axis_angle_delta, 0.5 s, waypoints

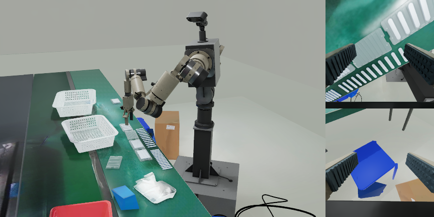R 581 -437 14, 76 -2 -65, -3 -100 -1, 76. L 443 351 74, 0 0 -100, 1 -100 0, 74. Base. Head 50 48. Camera -247 2048 832, 25 -91 -34, -96 -27 0

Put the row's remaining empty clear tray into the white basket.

right position: 0.0 0.0 0.0
left position: -0.6 1.7 -1.9; rotation: 0.02 -0.04 -1.00 31.5; gripper: 7.5
base: 0.0 0.0 0.0
head: -0.1 -0.1
